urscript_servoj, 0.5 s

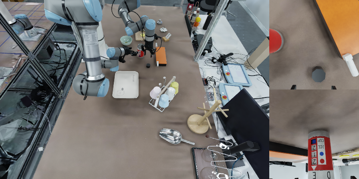R joints 8 -72 93 -11 60 -157, 353 -52 127, 61 67 -42, -73 68 0, 87. L joints -30 -160 -64 -90 -109 227, 484 -117 129, 3 -2 -100, 89 -45 4, 62. Camera 413 -1138 1000, -3 58 -81, 100 6 0
servoj([0.1361, -1.2538, 1.6283, -0.1879, 1.0392, -2.7460]) # right
rq_move(2) # right
servoj([-0.5246, -2.7986, -1.1213, -1.5695, -1.9020, 3.9675]) # left
rq_move(75) # left

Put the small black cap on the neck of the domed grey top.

rq_move(1) # right
servoj([-0.5151, -2.8799, -0.8938, -1.6867, -1.9163, 4.0710]) # left
rq_move(73) # left
